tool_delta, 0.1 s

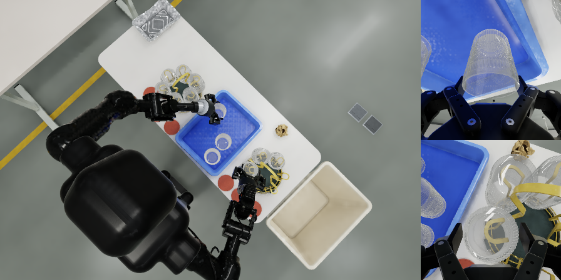R 183 1230 35, 23 78 57, 93 0 -38, 78. L 49 1305 317, 52 85 9, -17 0 98, 81. Camera 1388, 0 99 13, 100 0 0

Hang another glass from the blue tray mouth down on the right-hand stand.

R499500480500500500501 L489499483500500500479
